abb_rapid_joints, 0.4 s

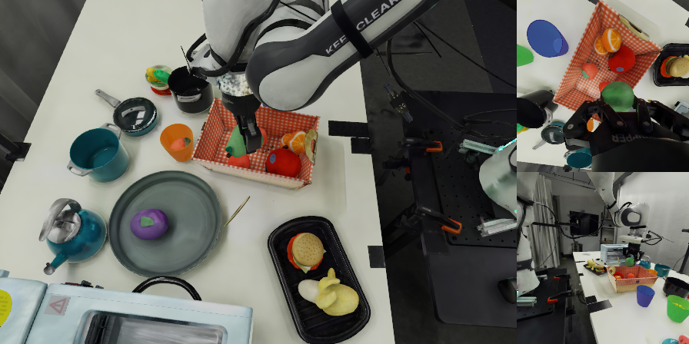R joints -8 24 4 -114 3 136 -29, 598 -33 144, -4 7 -100, -37 93 8, 58. Camera 551 354 739, 3 -46 -89, -100 -6 0
MoveAbsJ [-8.3,23.5,4.2,-114.0,3.4,135.9,-28.5], vmax, fine, tool0;
g_MoveTo 58.5;

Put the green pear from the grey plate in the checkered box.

MoveAbsJ [-8.4,26.5,2.3,-118.0,-0.1,144.6,-29.4], vmax, fine, tool0;
g_MoveTo 18.0;
